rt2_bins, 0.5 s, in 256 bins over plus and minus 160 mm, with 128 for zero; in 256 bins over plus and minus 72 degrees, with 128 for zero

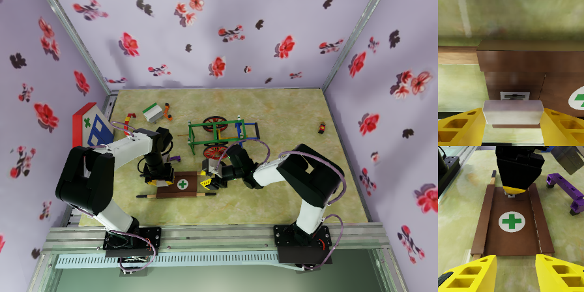R 209 52 57, -2 90 -43, 100 2 0, 35. L 203 219 38, -24 -1 -97, 2 -100 0, 47. Camera -106 -5 847, 50 -1 -86, -1 -100 0

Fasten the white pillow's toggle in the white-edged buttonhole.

0 128 128 128 128 128 128 160 128 126 125 128 128 128 247
